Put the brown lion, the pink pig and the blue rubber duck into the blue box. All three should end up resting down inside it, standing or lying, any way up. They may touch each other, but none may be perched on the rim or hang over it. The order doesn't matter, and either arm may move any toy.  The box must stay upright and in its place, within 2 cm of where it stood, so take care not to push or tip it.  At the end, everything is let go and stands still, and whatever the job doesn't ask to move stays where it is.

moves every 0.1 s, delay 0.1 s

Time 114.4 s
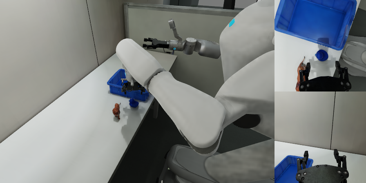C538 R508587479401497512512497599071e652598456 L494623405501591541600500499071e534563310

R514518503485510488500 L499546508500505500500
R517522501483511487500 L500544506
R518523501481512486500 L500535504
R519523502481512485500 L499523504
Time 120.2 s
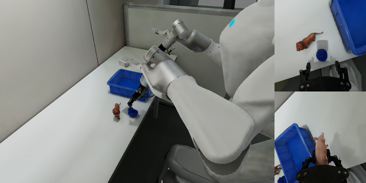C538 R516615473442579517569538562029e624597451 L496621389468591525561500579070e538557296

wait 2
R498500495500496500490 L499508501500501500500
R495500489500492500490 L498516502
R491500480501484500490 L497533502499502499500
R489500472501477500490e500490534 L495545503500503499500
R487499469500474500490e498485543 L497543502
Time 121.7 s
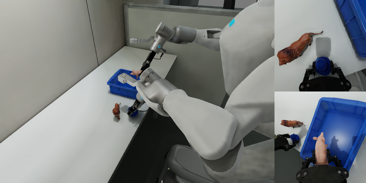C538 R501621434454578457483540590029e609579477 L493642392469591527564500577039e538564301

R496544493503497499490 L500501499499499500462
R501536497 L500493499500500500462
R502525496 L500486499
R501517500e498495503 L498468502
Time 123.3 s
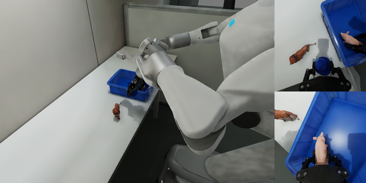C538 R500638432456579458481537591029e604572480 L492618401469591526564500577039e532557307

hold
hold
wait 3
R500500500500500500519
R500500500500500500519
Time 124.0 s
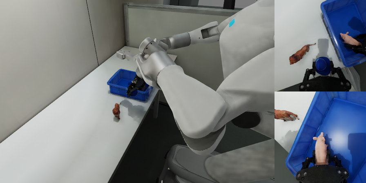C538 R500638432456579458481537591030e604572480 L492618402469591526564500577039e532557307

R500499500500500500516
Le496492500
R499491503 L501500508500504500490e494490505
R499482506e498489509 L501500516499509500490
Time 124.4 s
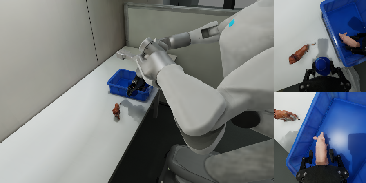C538 R500637432456580458481538591046e605571481 L492618403469591527566500575039e531556309

R500464515e502482517 L503500531500516500490
R503454523 L505500542500522500490
R511454535 L506500548500525500490
R520458543 L505500550500526500490e485479539
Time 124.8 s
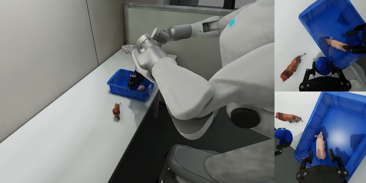C538 R503621441456579458481538591046e609564489 L494618419478591535586501552039e527553320

R530472550e534473535 L505501550500526499490e484467543
R534481550e539471533 L501501548499527501490
R537491550 L502514547499525501490
R535492546 L502526547499523501490
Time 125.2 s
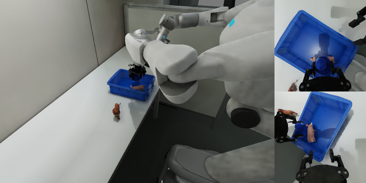C538 R516612462456579458481538591046e622555500 L498620440494591542599499515039e524546337

R525494532 L500538531498513501490
R516496521 L497545516498503501490
R508498508e507486506 L499540505
R503499503e501487504 L501530500
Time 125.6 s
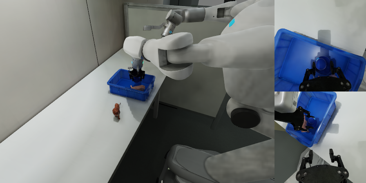C538 R524610472455579458481538591046e631550504 L498636450498591541600500504039e527546353

L499518499
L500513498
L499506499
L499503498
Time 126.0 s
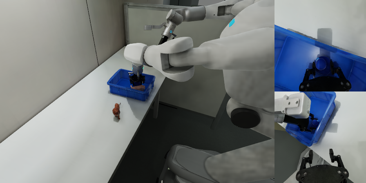C538 R524610472456579458481537591046e631548505 L498641450498591540600500505039e528550356

L500501499
hold
hold
hold
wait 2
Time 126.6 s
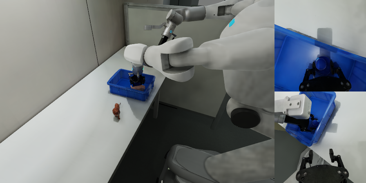C538 R524610472456579458481537591046e631548505 L498642450498592540600500504039e529550356

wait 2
L499499500500500500525
L500499500500500500525
L500499500500500500521
L500499500500500500506
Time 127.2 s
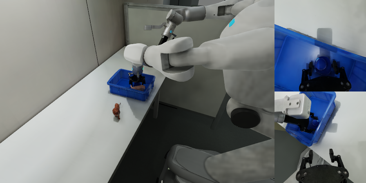C538 R524610472456579458481537591046e631548505 L498641450499591540600500504061e528549355

L499489500
L500480500
L497461497
L495448493
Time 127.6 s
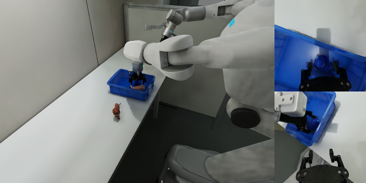C538 R524610472456579458481537591046e631548505 L499634448500592540600498504062e526545351

L486449476501500502508
L481458460501500502508
L477479445500499501505
L478494441
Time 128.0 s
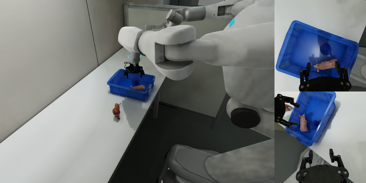C538 R524610472456579458481537591046e631548505 L492617434498591541600500504070e522537336

L478504437
L478504438
L477504438e507499456
L477504437e510501459
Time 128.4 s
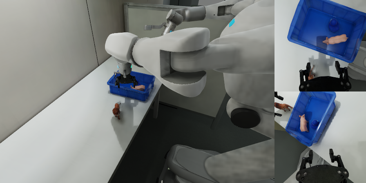C538 R524610472456579458481537591046e631548505 L482619408498592540600501504070e523533318

L480504442
L481505445500498499500
L485503459
L488502470
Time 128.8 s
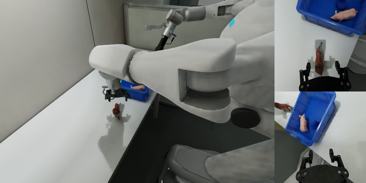C538 R524610472456579458481537591046e631548505 L474620387498591540600500506070e526533306

L495500487
L498500495
hold
hold
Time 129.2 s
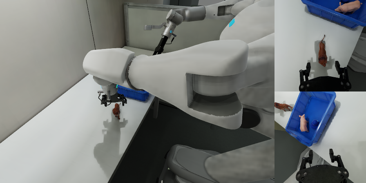C538 R524610472456579458481537591046e631548505 L473620384498591541600500506070e527533304

L500506501
L501512502
L501524504
L500532506500499501500
L500530505
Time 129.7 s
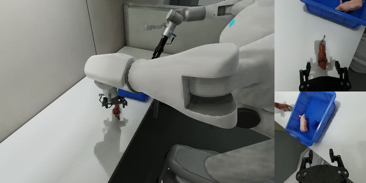C538 R524610472456579458481537591046e631548505 L473628385498591541600500506070e527536306

L500524503
L498516503500499500485
L499513502500499500485
L498507501500499501460
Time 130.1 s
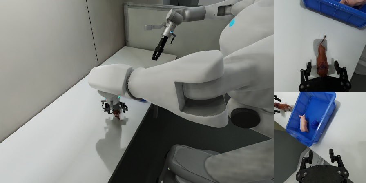C538 R524610472456579458481537591046e631548505 L474635386498591541600499506057e526539309

L499503501500500501460
L499501501500500501460
L499501501500500500468
L499501501500500500469
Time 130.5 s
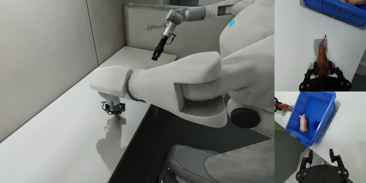C538 R524610472456579458481537591046e631548505 L473636387498591541600500506032e526540309

L499500500500500500469
L500493500
L500485500
L500467503
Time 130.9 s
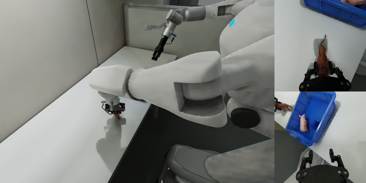C538 R524610472456579458481537591046e631548505 L473634386498591540600500507031e526538308

L501454506
L502450517
L505453524
L507468524e498495505
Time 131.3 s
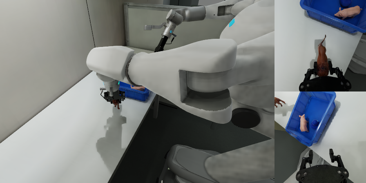C538 R524610472456579458481537591046e631548505 L475617391498592540600500507031e526533307

L505481520e498500506
L504493511
L502498504
hold
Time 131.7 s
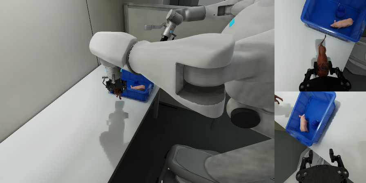C538 R524610472456579458481537591046e631548505 L476612396497591541600500506031e525532309

hold
L502499511500498500490
L503499521500497500490
L504499541500495501490
L504500554500492501490
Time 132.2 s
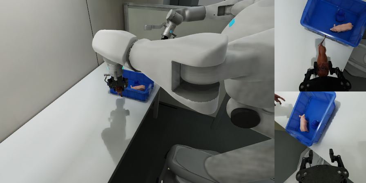C538 R524610472456579458481537591046e631548505 L477612404495592540599500512031e524534316

L508500565501492500490
L507502568500492500490
L507516564500492500490
L507529559501493500490
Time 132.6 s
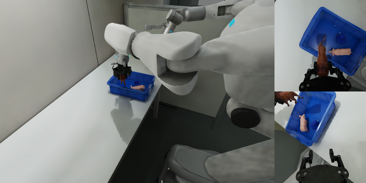C538 R524610472456579458481537591046e631548505 L480613432490591540597501523031e523540334

L505542537500496499490
L502545520
L499538505
L502529501
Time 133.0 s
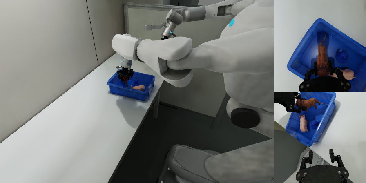C538 R524610472456579458481537591046e631548505 L481629442489591540596500527031e526548349

L500518499
L501513499
L501506500
L501503500
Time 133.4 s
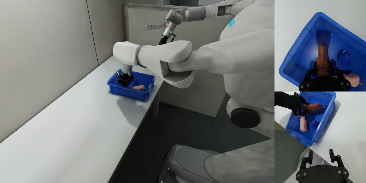C538 R524610472456579458481537591046e631548505 L481635442489591539596500527031e527550351

hold
hold
L501500500500500500518
L501500500500500500518
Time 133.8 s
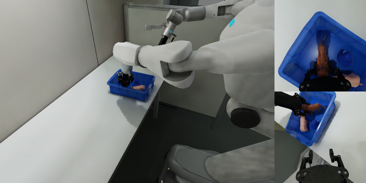C538 R524610472456579458481537591046e631548505 L481635442489591539596500527032e527551351

L500500500500500500515
hold
L500493499
L500486500
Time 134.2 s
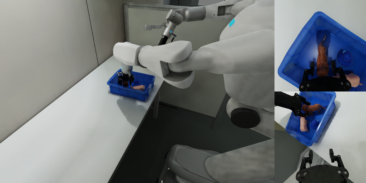C538 R524610472456579458481537591046e631548505 L482634442490591539596499527048e527550350

L498469499
L498457498
L499451495
L501453491
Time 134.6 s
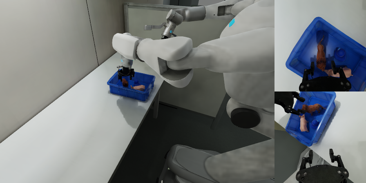C538 R524610472456579458481537591046e631548505 L482620440490592539596499527048e524545346

L500466491e493479483
L500478492e495481488
L498490493
L497496497
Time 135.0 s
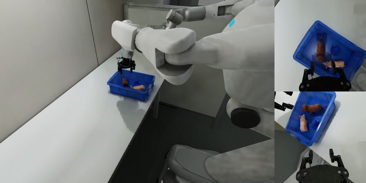C538 R524610472456579458481537591046e631548505 L483610437490591540596499527048e522539340

hold
hold
hold
hold
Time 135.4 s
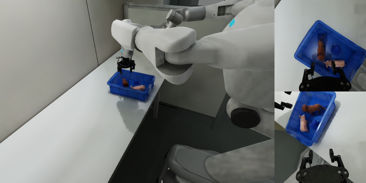C538 R524610472456579458481537591046e631548505 L483610437489591540596499527048e522538340

hold
hold
hold
hold
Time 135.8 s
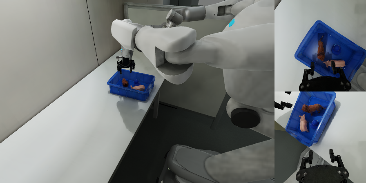C538 R524610472456579458481537591046e631548505 L483610437489591539596500527048e522538340

hold
hold
hold
hold
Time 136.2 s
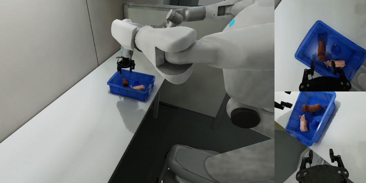C538 R524610472456579458481537591046e631548505 L482610437489591539596500527048e522538340

done
